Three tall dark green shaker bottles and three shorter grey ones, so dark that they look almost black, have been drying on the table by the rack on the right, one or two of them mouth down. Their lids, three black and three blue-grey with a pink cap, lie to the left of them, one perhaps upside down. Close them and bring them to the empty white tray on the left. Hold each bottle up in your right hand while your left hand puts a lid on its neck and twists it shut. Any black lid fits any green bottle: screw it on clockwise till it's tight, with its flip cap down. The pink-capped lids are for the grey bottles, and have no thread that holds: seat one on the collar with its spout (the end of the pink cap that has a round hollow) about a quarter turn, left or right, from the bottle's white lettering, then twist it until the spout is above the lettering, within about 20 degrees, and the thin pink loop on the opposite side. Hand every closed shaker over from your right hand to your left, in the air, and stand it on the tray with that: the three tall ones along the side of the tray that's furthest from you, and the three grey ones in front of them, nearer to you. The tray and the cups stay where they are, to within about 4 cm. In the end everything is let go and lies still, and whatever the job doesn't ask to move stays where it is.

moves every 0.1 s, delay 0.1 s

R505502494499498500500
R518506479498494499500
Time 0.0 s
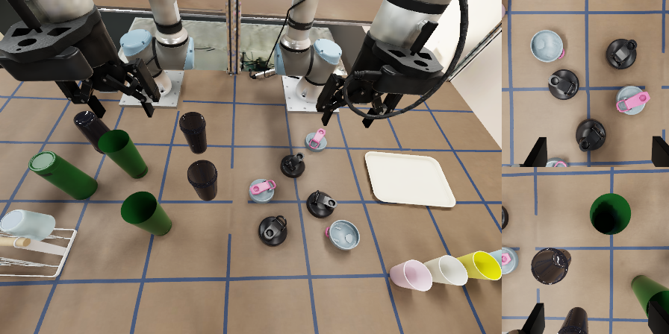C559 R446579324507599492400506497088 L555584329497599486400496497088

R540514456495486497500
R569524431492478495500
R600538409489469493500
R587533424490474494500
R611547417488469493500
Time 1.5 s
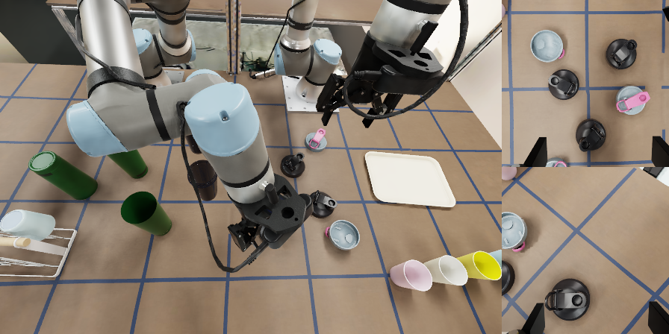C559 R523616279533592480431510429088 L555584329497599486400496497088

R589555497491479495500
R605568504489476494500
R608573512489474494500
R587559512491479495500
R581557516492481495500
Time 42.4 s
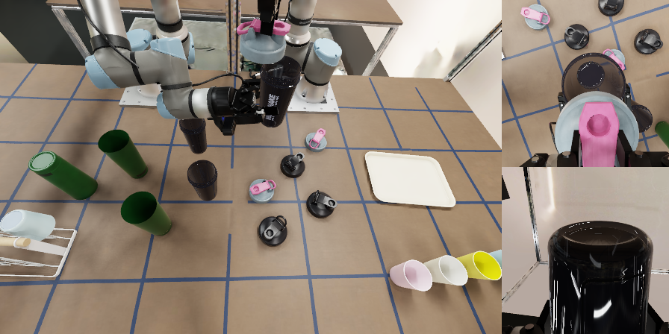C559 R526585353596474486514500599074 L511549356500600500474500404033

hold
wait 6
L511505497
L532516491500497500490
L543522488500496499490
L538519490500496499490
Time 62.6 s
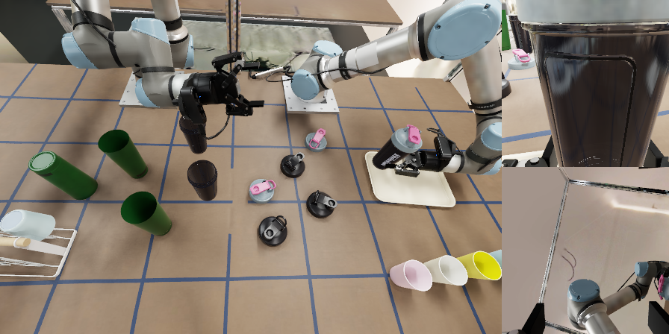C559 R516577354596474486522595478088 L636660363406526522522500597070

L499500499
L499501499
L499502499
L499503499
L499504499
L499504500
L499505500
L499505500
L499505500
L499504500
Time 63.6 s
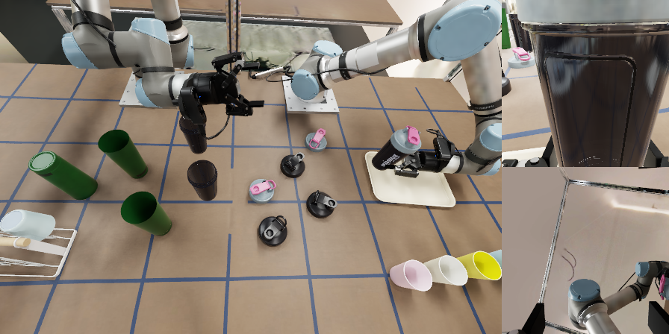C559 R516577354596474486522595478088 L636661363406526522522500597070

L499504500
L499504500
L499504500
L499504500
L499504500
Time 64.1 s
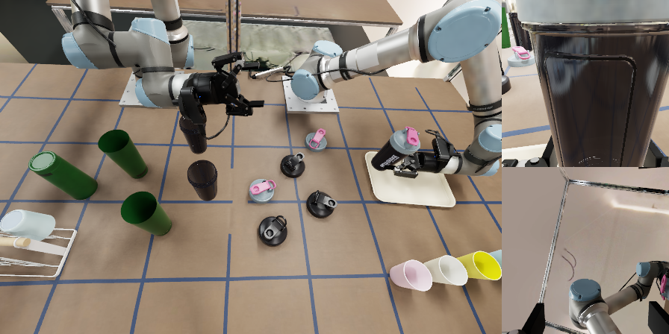C559 R516577354596474486522595478088 L636662363406526522522500597070

L499504500
L499505500
L499505500
L499504500
L499504500
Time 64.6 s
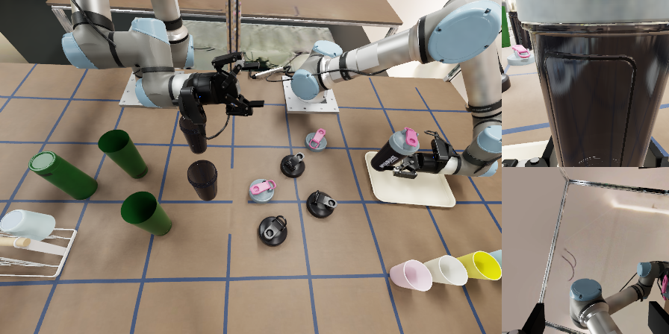C559 R516577354596474486522595478088 L636663362406526522522500597070

L499504500
L499504500
L500500500
hold
L500499500
L500498500
L500497500
L500497500
L500497500500500500519
L500498499500500500519
L500498499500500500519
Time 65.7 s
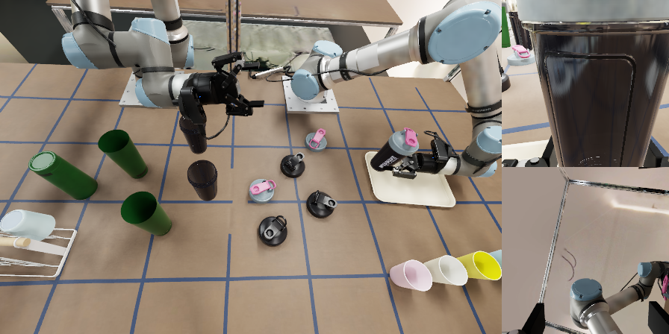C559 R516577354596474486522595478088 L636664363406526522522500597070

L500498499500500500519
L512490497500500500519
L524481494
L539468491499500498500
L550458489
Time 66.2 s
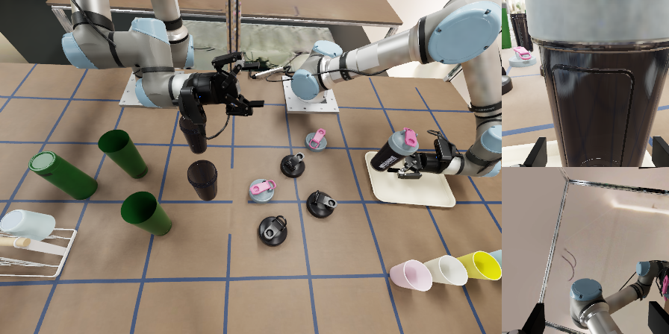C559 R516577354596474486522595478088 L638661362406526522522500597089

L555449488499500494500
L556442488498500490500
L553436489497500487500
L550430490496500484500
L536444493497500487500
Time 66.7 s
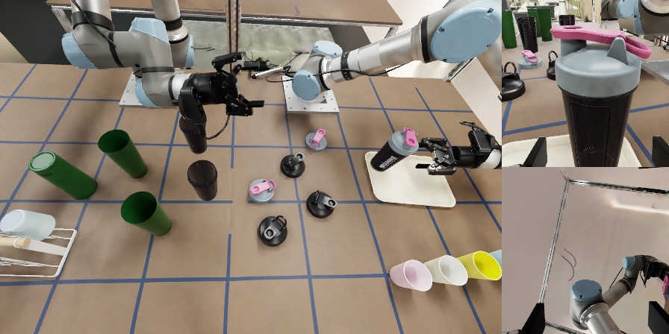C559 R516577354596474486522595478088 L654645358408533521523500597089

L524461496498500491500
L513478498499500495500
L507489499
L504496500
L502499500
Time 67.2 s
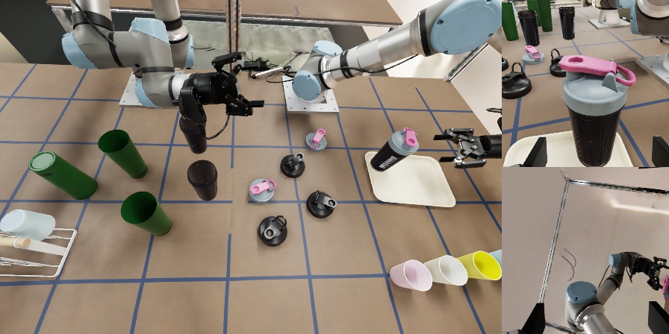C559 R516577354596474486522595478088 L661634356412542520523500597089

hold
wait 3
R498501498499500500500
R491504491497502502500
R481509480493504504500
R467516467489507507500
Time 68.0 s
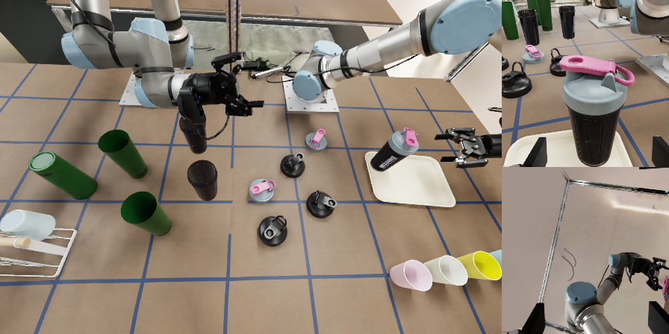C559 R515577353596475486522595477088 L662633356412543520523500597089

R451521454485510510500
R435527444480513513500
R418532436477515517500
R401537432474517520500
R419529447480513516500
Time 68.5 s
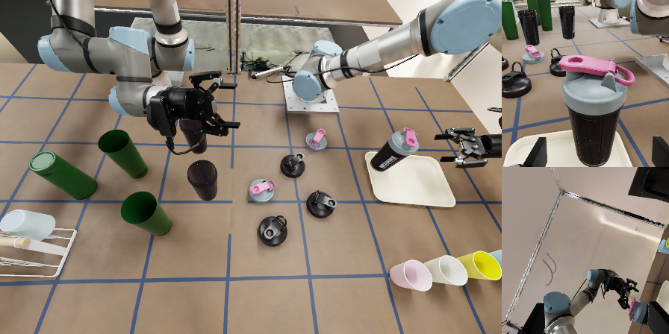C559 R500584339596482479508591460088 L662634356412543520523500597089

R406532448478514518500
R393534451477514520500
R372539452474515523500
R395532463479512519500
R382534469478512521500
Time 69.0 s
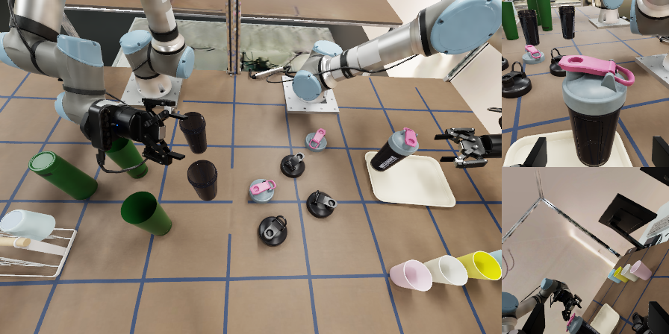C559 R469594323594495467483578439088 L662634356412542520523500597089

R371536477478511523500
R395528484482508519500
R381531492481508521500
R371532501480508522500
R397525504484506518500
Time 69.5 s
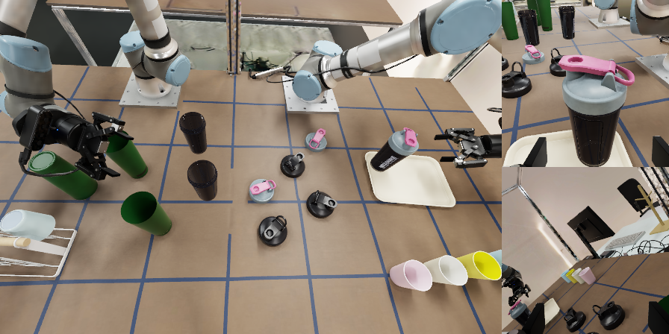C559 R434604315590506457461557427088 L662634356412542520523500597089

R386527513483507519500
R381528523483506520500
R372529533482506522500
R399523529486504518500
R400522537486504518500
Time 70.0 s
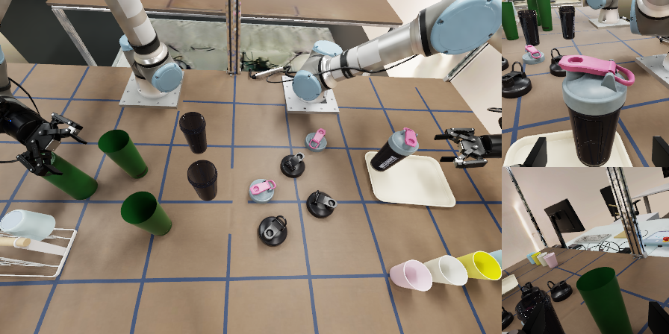C559 R398613319584516448446532422088 L662634356412542520523500597089

R406521542487503517500
R407520548487503517500
R412519550488502516500
R423516548489502514500
R438513542491501512500
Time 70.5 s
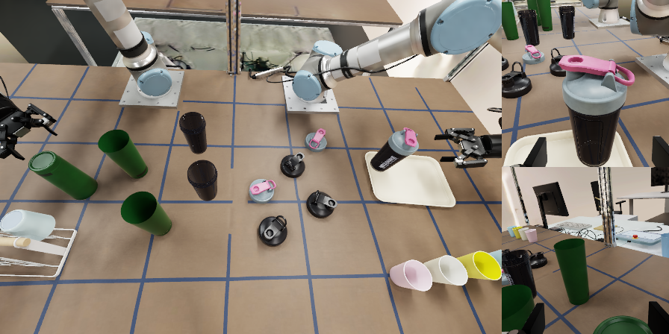C559 R370619331579523443439511421088 L662634356412542520523500597089

R456509532494501508500
R472506521496500505500
R484503513498500503500
R492502507
R496501503
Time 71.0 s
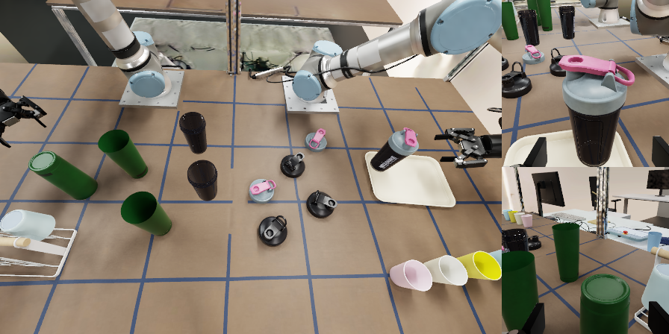C559 R357622340576526440438501421088 L662634356412542520523500597089

R498500502
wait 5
R502505497
R505517489
R510534479
R518551468
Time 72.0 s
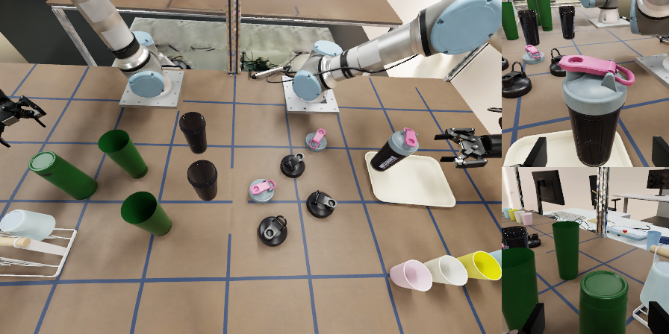C559 R356623340576526440438500421088 L662634356412542520523500597089

R526565461
R534571457
R539570458
R540562464
R534547473
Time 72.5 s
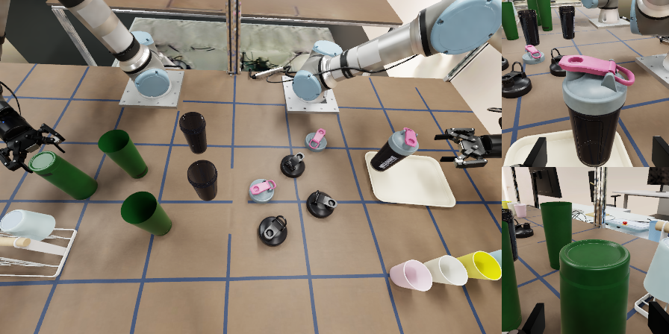C559 R363641329576526440438500421088 L662634356412542520523500597089

R524531483
R515518490
R509509495
R505504497
R503502499
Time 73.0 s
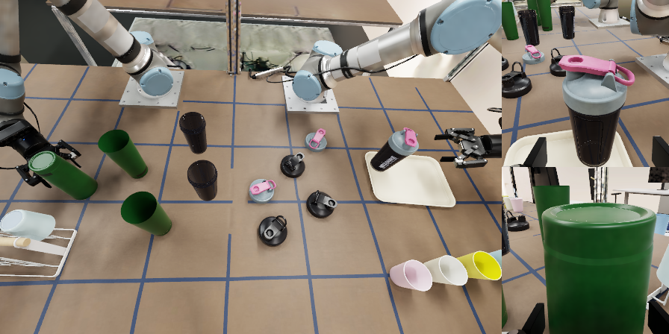C559 R370651324576526440438500421088 L662634356412542520523500597089

R502501499
hold
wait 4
L497501497499501499500
L490506489496506497500
L477512476491513494500
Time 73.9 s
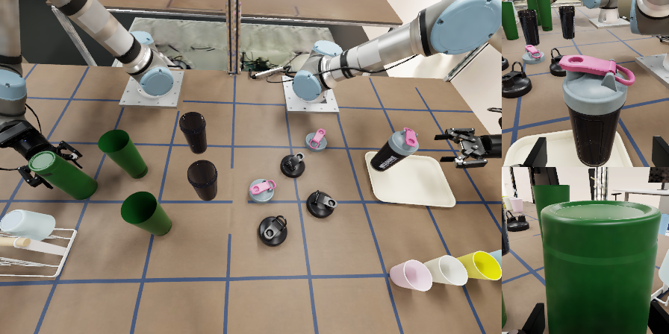C559 R371651323576526440438500421088 L662634356412543521523500597089

L462520460485523490500
L444526444479532487500
L426532429473542484500
L408534416468550483500
L424526433474541487500
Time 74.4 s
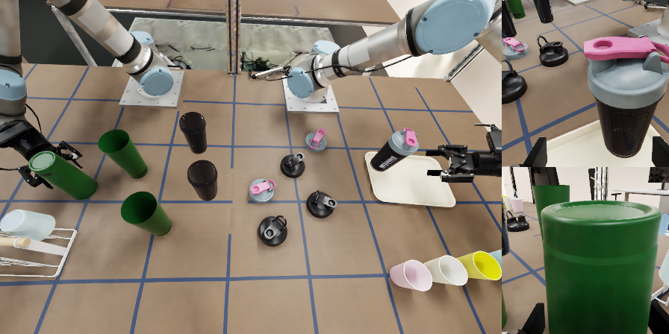C559 R371651323576526440438500421088 L649641343424556533547512587089

L411525427471546487500
L395523423468551487500
L413517438474542490500
L393516433470548490500
L375512431467554490500
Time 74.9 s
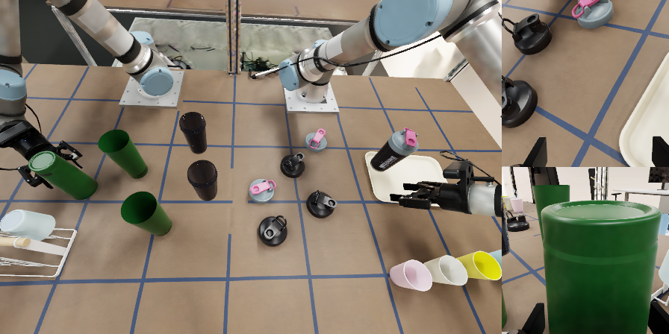C559 R371651323576526440438500421088 L622649320453577543584524548089

L397508446474543492500
L377504445471549492500
L408501462479536494500
L388497461476542494500
L371493464473546495500
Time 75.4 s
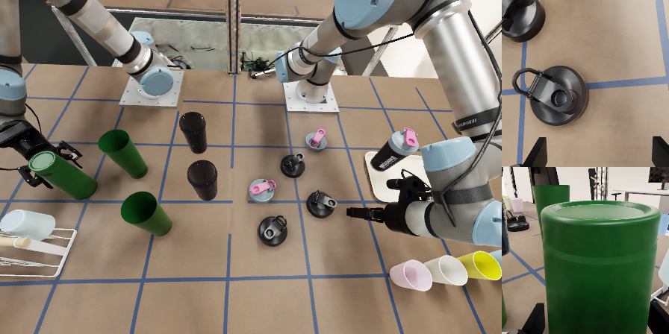C559 R371651323576526440438500421088 L589651303480592534597522497089

L393493472478538496500
L381489477477540496500
L379486484477540496500
L379484489477539497500
L389483494480535497500
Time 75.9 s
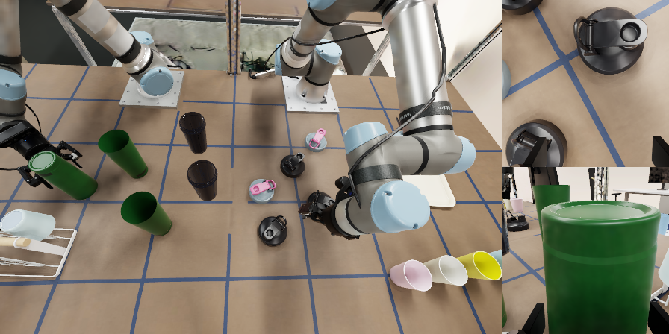C559 R371651323576526440438500421088 L554649294496599516587511452089

L414486498484527498500
L443490500490518499500
L467493501494510499500
L483496501497505500500
L492497501498503500500
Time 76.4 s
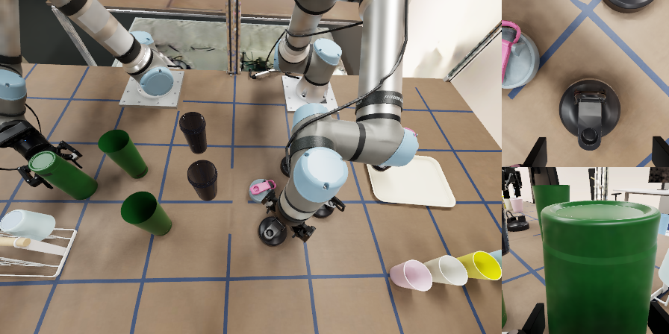C559 R371651323576526440438500421088 L530646293500600501572501430089

L497498501
L499498501
L500499500
hold
hold
